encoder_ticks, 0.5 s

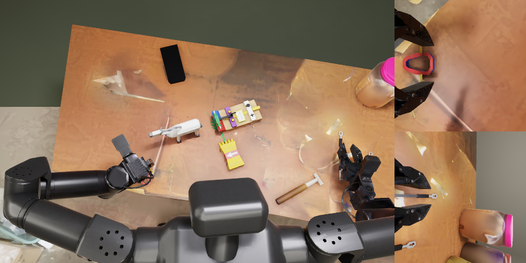R joints -72 -81 150 -92 -96 -56 -12, 370 -562 67, 86 -15 -50, -17 -99 0, 32. L joints -85 70 -134 -133 136 -24 59, 288 273 34, 16 9 -98, 52 -85 1, 73. Camera 13 58 1315, 32 -1 -95, -1 -100 1
1232,1122,3754,1000,953,1413,1912,32,1078,2840,528,534,3599,1775,2720,73

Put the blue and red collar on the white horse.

1232,1122,3754,1000,953,1413,1912,32,1098,2819,527,560,3603,1765,2699,75
